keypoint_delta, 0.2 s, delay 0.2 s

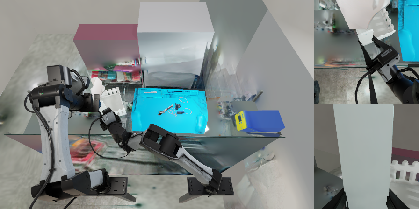R -289 788 458, -57 -5 82, 82 0 57, 38. L -290 583 373, 0 88 47, 100 1 -1, 98. Camera 886, 0 84 54, 100 0 0

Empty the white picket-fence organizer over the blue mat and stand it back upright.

R501501501536502525473502481 L500500500
